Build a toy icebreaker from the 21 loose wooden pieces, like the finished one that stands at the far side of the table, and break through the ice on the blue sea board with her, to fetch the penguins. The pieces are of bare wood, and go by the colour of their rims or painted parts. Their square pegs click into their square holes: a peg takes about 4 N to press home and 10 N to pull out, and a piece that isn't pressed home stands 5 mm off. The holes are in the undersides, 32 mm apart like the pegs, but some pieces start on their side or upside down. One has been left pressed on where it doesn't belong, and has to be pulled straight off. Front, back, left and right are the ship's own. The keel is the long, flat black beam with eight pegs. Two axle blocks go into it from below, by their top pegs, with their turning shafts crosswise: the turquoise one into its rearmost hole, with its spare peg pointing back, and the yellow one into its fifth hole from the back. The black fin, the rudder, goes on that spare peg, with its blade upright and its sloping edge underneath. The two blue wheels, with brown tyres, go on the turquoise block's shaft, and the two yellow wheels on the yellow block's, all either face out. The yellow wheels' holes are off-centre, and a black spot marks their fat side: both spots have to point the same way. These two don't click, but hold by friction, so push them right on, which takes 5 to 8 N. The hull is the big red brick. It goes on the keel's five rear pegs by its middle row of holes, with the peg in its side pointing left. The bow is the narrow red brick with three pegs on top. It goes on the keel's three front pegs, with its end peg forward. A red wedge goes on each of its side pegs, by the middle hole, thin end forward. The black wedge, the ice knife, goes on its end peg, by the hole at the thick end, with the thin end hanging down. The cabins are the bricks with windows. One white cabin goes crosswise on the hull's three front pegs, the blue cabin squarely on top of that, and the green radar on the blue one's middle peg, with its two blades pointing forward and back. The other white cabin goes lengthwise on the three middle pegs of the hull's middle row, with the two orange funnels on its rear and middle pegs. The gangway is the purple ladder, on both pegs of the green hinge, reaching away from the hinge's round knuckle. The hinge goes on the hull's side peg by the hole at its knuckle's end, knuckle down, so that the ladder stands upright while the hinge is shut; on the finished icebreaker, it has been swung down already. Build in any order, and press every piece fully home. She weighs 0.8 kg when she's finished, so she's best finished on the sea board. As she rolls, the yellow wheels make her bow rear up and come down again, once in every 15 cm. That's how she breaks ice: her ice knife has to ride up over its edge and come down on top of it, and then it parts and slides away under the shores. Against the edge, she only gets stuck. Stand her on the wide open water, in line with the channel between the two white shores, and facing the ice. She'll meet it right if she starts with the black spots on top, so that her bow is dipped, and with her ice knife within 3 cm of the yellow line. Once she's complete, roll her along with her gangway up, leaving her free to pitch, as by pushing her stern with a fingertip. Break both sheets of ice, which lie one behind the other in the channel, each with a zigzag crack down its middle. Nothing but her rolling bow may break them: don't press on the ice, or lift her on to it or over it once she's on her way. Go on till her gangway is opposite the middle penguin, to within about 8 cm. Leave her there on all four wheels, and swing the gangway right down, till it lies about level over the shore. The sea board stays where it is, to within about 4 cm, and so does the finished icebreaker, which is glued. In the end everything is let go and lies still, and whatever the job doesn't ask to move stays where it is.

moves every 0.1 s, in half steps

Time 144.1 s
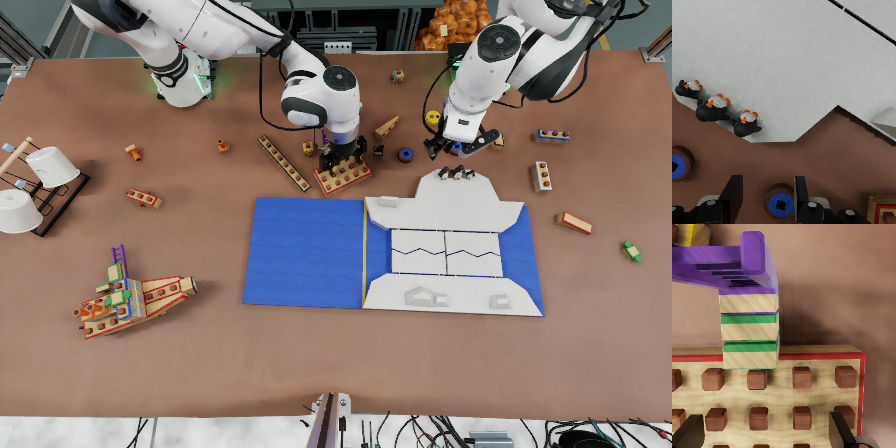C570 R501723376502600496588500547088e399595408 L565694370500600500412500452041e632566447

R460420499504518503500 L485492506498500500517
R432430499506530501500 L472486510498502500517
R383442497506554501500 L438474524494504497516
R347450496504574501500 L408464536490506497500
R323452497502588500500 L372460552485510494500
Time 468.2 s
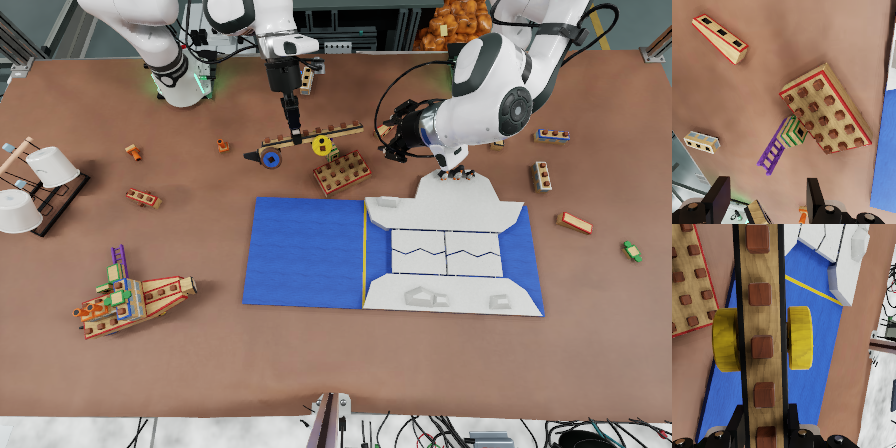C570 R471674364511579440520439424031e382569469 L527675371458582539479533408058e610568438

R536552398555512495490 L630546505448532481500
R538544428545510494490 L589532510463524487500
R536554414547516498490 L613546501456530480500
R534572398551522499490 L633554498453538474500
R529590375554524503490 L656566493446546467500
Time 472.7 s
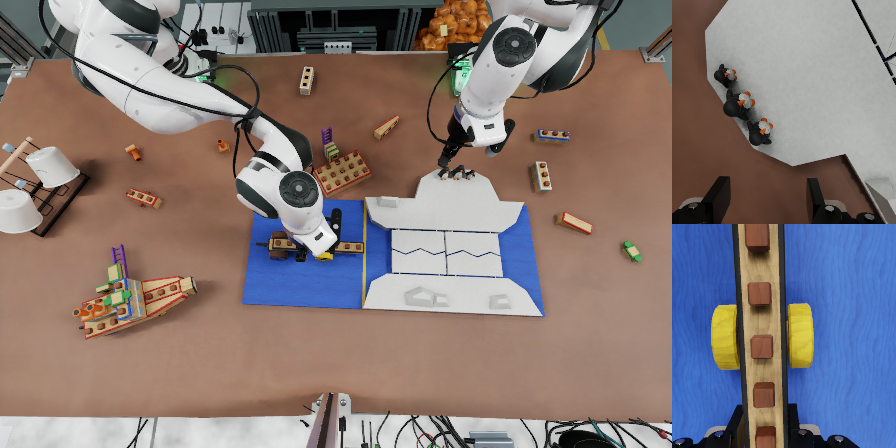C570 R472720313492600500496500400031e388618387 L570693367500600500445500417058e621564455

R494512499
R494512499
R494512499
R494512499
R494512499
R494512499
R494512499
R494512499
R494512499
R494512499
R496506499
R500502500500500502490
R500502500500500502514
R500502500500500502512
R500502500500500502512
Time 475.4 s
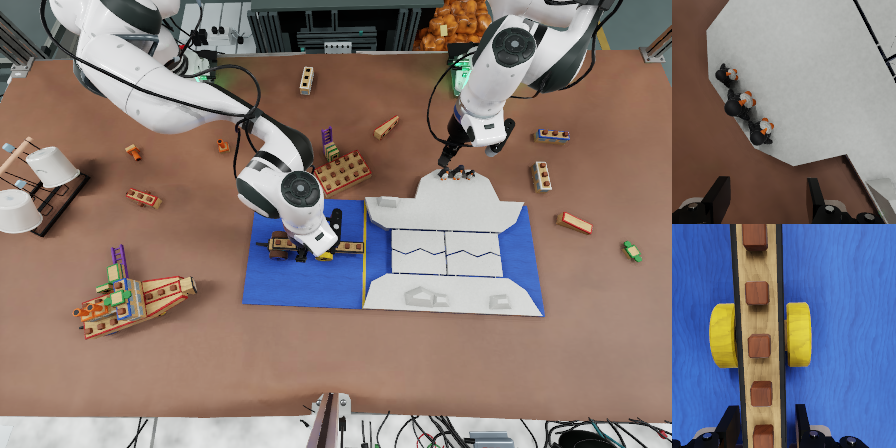C570 R472719312491600499496499400043e389618387 L570693367500600500445500417058e621564455

R506446503
R507424507
R514424530502494498500
R523434555503488496500
R537456600505478495500
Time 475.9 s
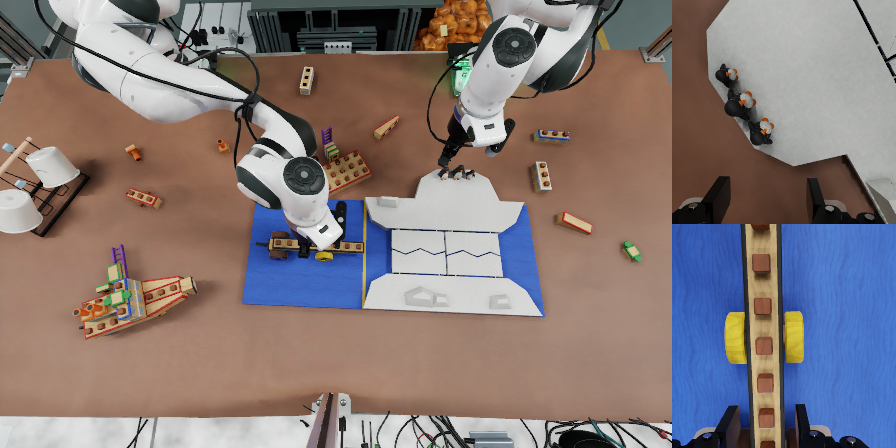C570 R476709313492600498498497400043e390614389 L570693367500600500445500417058e621564455

R544478637507470495500
R550488668507462495500
R552492682507458493500
R550492688507456493490
R545492690505456493490
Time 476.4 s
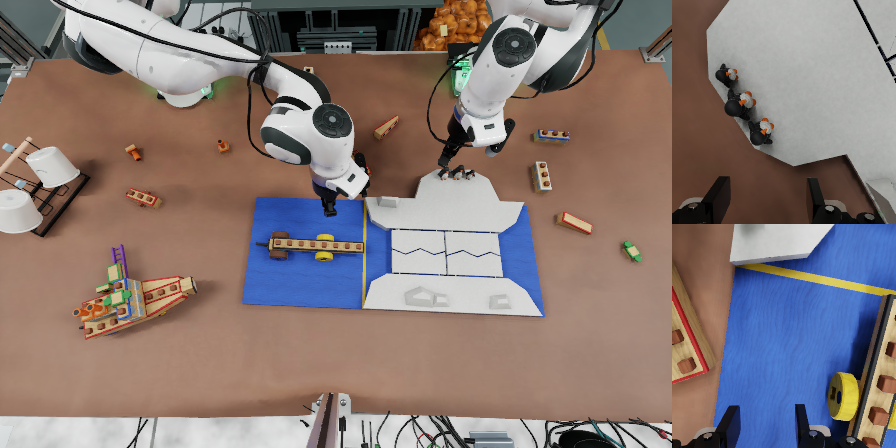C570 R490707341494600498520500402038e390606394 L570693367500600500445500417058e621564455

R541492681505458493490
R538492672505460493500
R531492649505464495500
R524494626503470494500
R514494595503476494500
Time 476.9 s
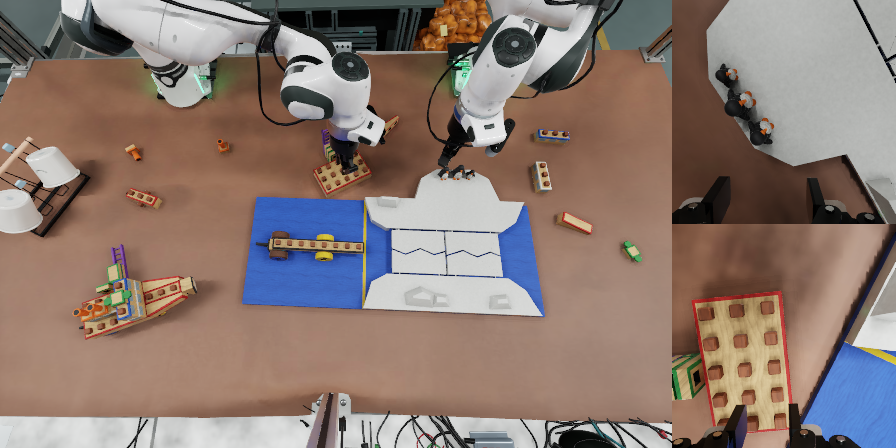C570 R500707367497600499539500408033e392600399 L570693367500600500445500417058e621564455

R505496569503482494500
R494496542503488496500
R487496524503494496500
R486496514503496496500
R486496512
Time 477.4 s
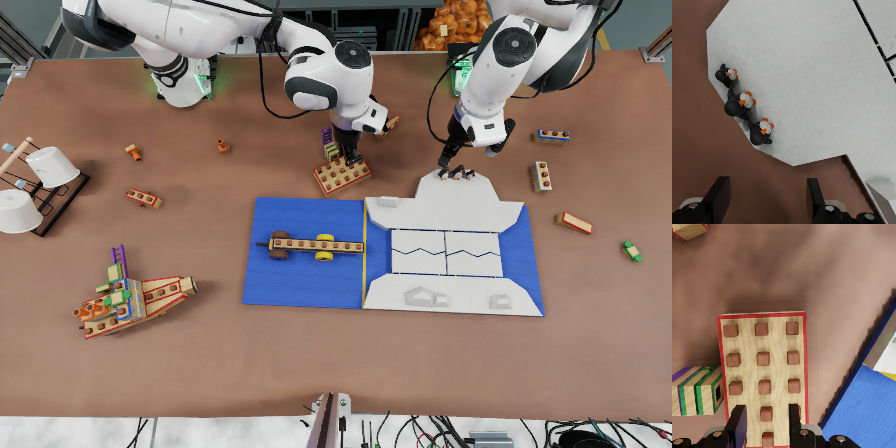C570 R502707374498600499545500411033e392598400 L570693367500600500445500417058e621564455

R484496512
R484496514
R484496512
R485496510
R489496507
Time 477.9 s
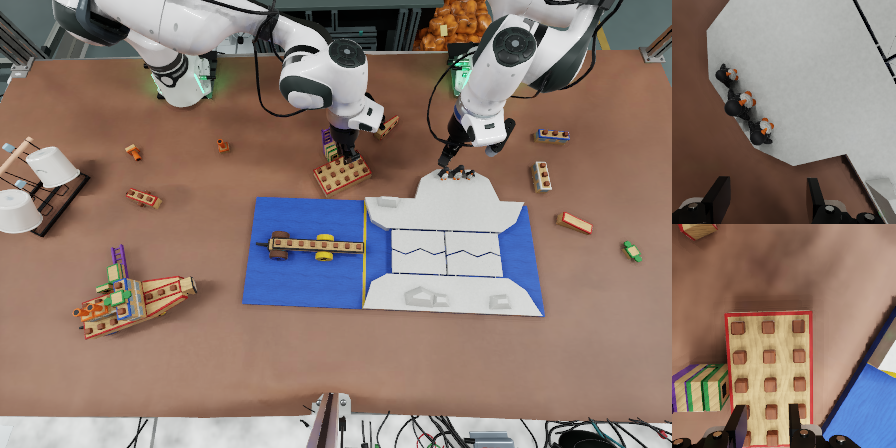C570 R500706375500600500546500411033e391596401 L570693367500600500445500417058e621564455

R495498505
hold
R504502501
R506502499
R506502499
R506502499
R506502499
R506502499
R506502499
R506502499
R506518499
R504536497
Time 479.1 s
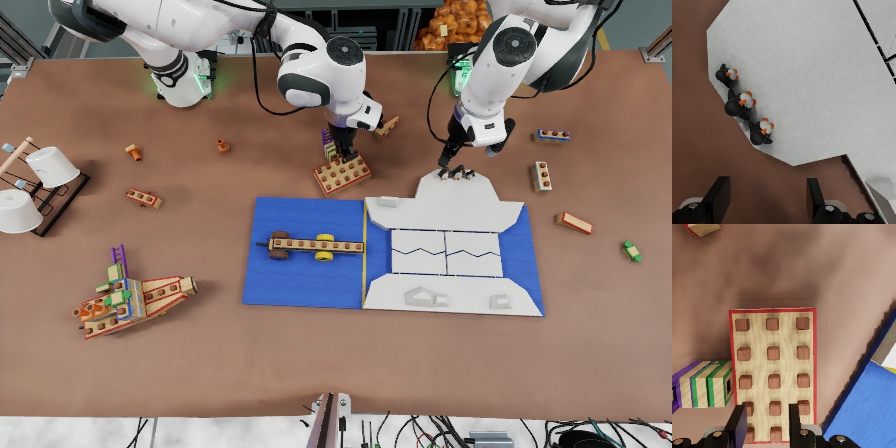C570 R499706376500600499546500411033e390595401 L570693367500600500445500417058e621564455

R504558497
R504570497
R504566497
R505558495
R505548493
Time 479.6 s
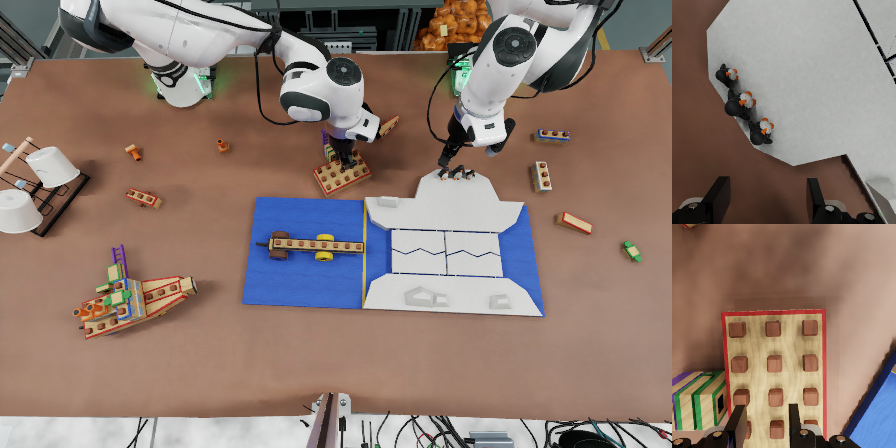C570 R499716376500600502546502411033e392599399 L570693367500600500445500417058e621564455

R505538491
R505532491494498499500
R505524491494498499500
R505522491494500499500
R505524493494500499500
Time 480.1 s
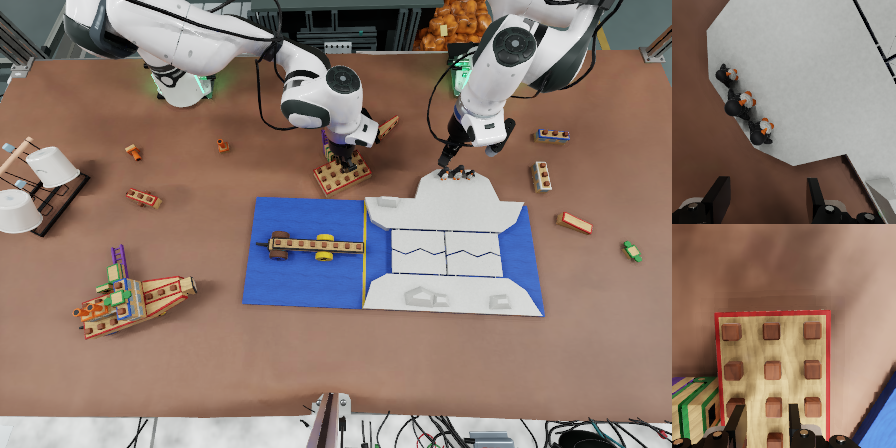C570 R499721376500600503546502411033e393602398 L570693367500600500445500417058e621564455

R505526493494500499500
R505528493494500501500
R503522494494500501500
R505516493494500501500
R505510493494500501500
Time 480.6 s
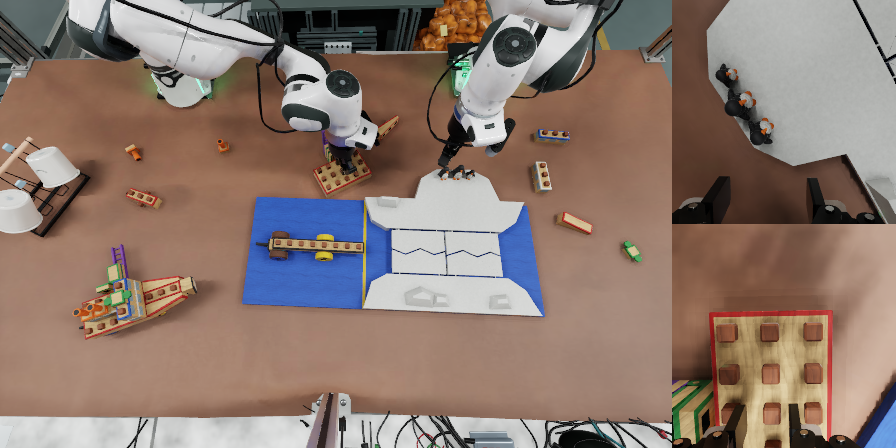C570 R499723376501600503547502412033e394603397 L570693367500600500445500417058e621564455

R505510495494500501500
R503510494494500501500
R503510494494500501500
R503510494
R503506496
R502504498
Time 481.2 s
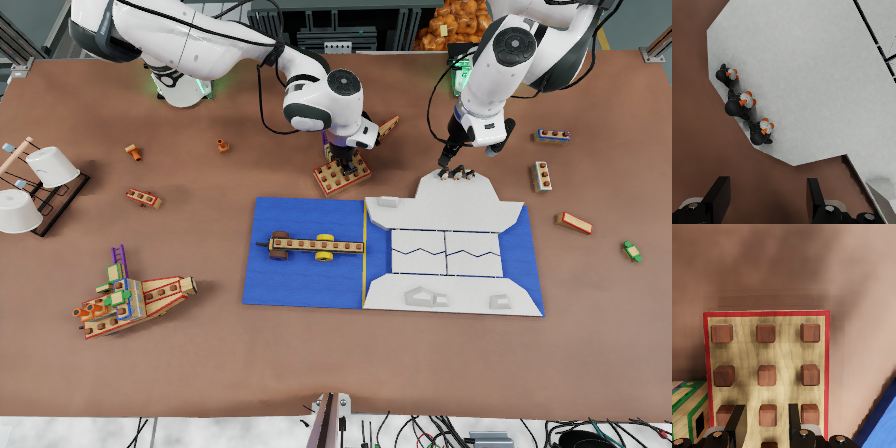C570 R500724375500600500547500412033e394603397 L570693367500600500445500417058e621564455

R500504498
R500504500
R500504500
hold
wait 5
R500504500500500500466
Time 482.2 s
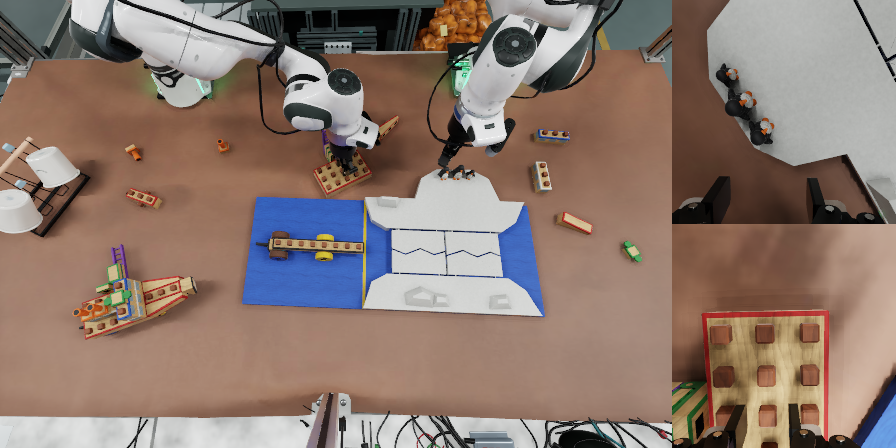C570 R500724375500600500547500412033e394603397 L570693367500600500445500417058e621564455

R500504500500500500466
R500504500500500500468
R500498500500500500483
R500496500500500500486
R500496500500500498486
R500496500500500498486
R500496500
R500496500
R500496500
R500496500
R500496500
R500496500
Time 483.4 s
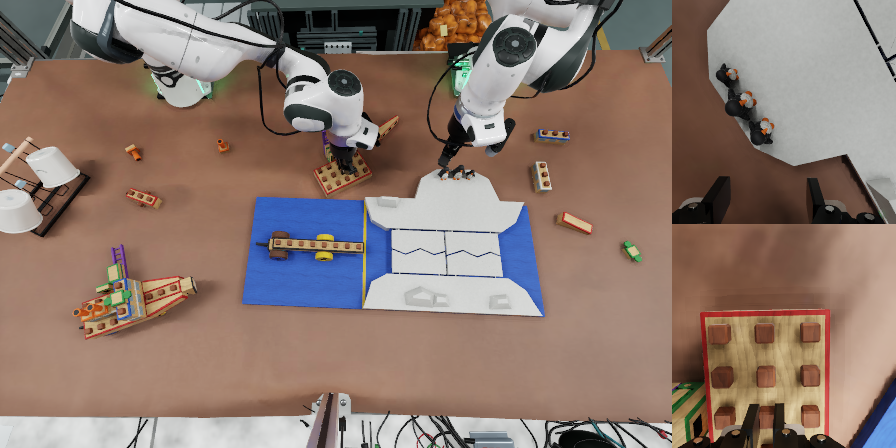C570 R500725375500600500547499412014e394604397 L570693367500600500445500417058e621564455

R498478500
R496462499
R481428479502504502490
R465396459501510504490
R436374421501516506490
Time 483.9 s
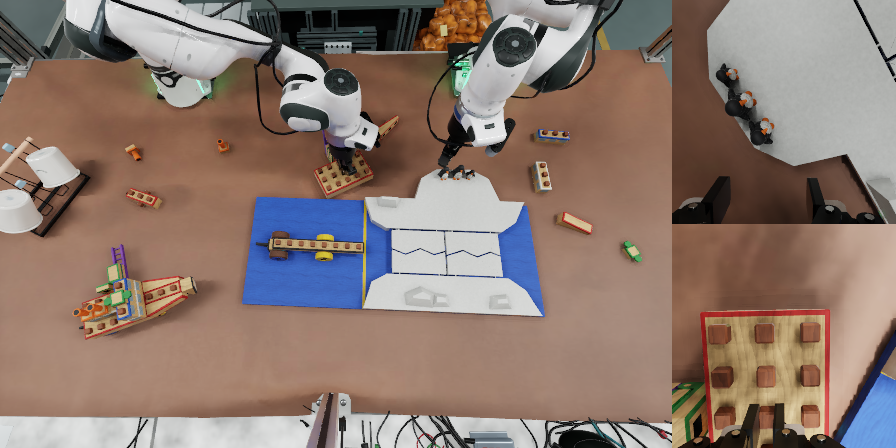C570 R500719371503600500543499410013e391602397 L570693367500600500445500417058e621564455

R413364394501520508490
R398366375501522510490
R392374371503524510490
R392396371505526509490
R396416371507528507490
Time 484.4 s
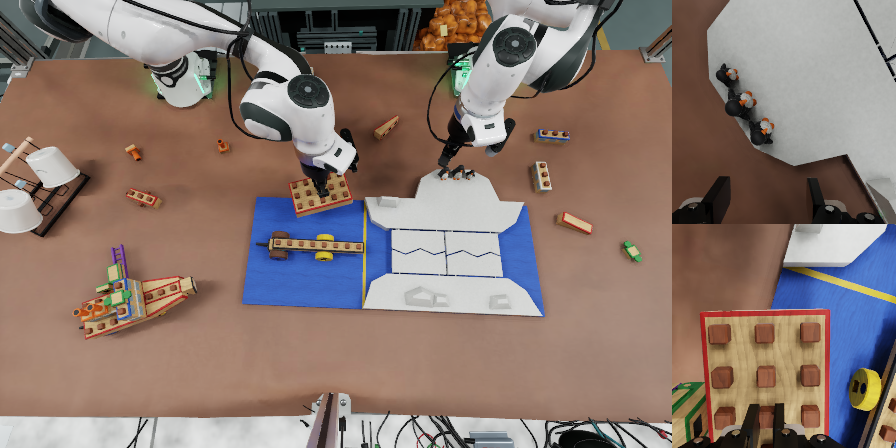C570 R482699344500600498525498403013e381594399 L570693367500600500445500417058e621564455

R397444365507528507490
R395464361507528507490
R401484364507528507490
R410498369509528505490
R430508388510524503490
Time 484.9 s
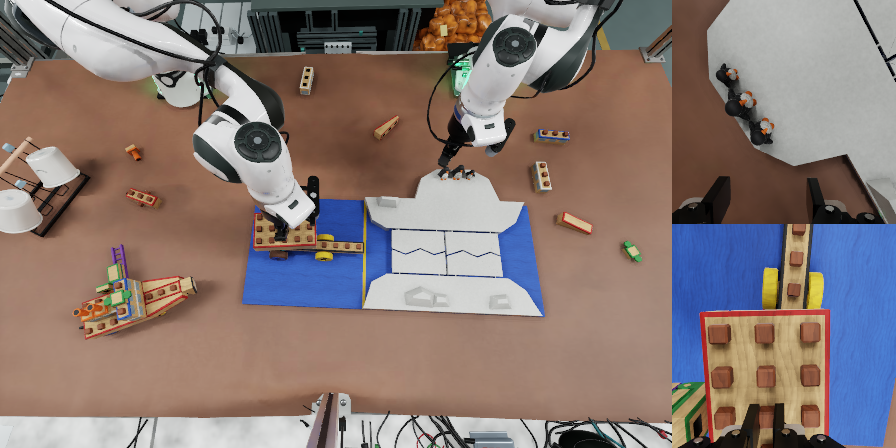C570 R463695318496600497506497400013e377596396 L570693367500600500445500417058e621564455

R446512404510520501490
R469508433510512501490
R483502457510506501490
R500492484508502501490
R508484499508498501490
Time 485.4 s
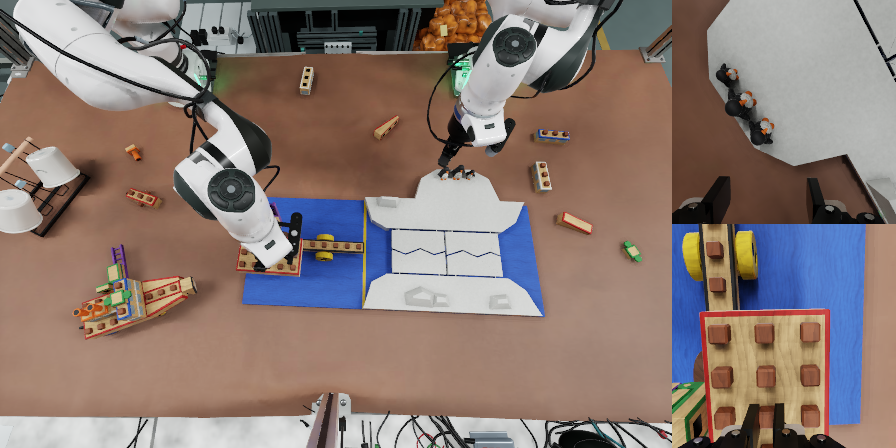C570 R453700302496600499494499400014e377604390 L570693367500600500445500417058e621564455

R509480509506496501490
R507478511506496503490
R504480513506496503490
R502480512506496503490
R505482511506496501490
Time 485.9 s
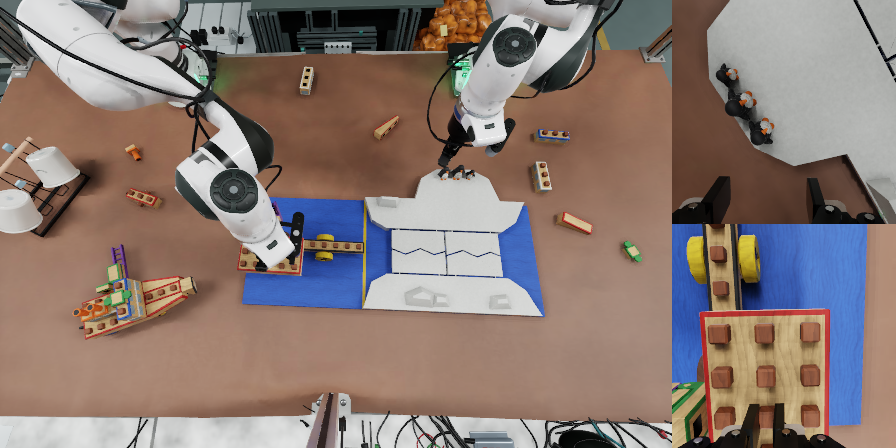C570 R454699302495600500495500400014e378605390 L570693367500600500445500417058e621564455

R501486506
R499492504
R496498501
R496500501
R496500501
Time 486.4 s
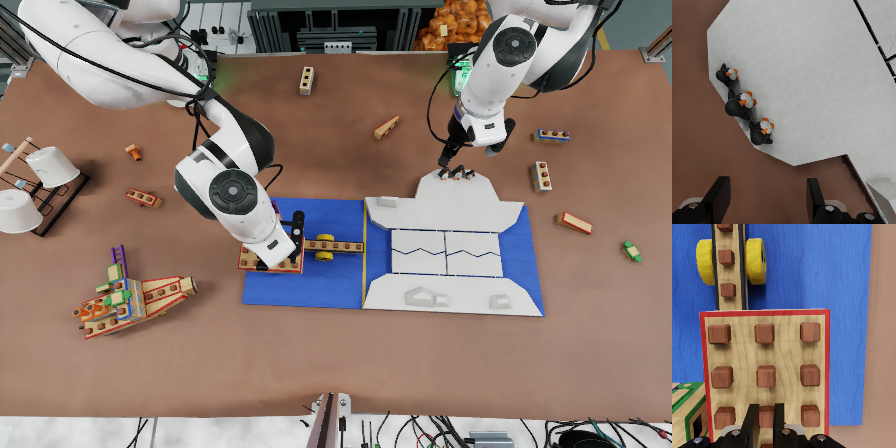C570 R454697303495600502496502400014e379605390 L570693367500600500445500417058e621564455

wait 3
R511502510
R522504515
R541508526
R554512533498502502490
R563516539
